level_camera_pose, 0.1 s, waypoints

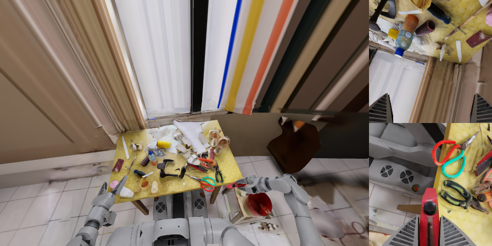R 351 1021 374, -42 86 30, -34 -46 82, 30. L -417 800 323, -7 38 92, -94 27 -19, 119. Camera 1121, -2 72 69, 100 3 0
R588755343458586530466454582030 L396700331493538592406527481119

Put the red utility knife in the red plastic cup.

R590756342460587530464456582014
